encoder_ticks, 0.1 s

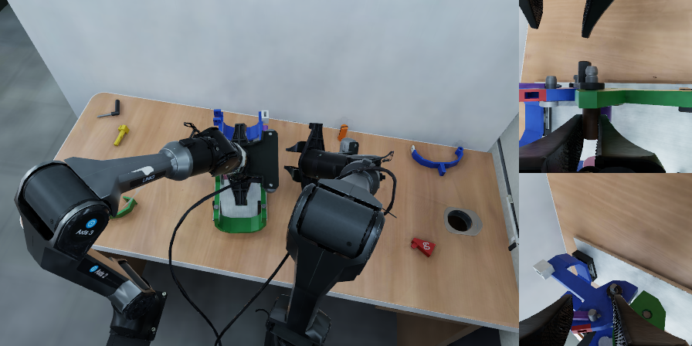R joints -18 93 -45 71 48 9, 351 -90 108, 51 59 -63, -77 -3 -64, 34. L joints -34 84 -47 17 30 35, 308 -5 103, 49 -15 -86, -87 -20 -46, 14. Camera -178 -117 807, 56 11 -82, 20 -98 1
1838,3110,1539,2850,2599,2146,34,1661,3002,1509,2246,2386,2449,14

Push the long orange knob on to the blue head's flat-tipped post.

1836,3108,1506,2814,2593,2258,35,1661,3002,1509,2246,2386,2449,0
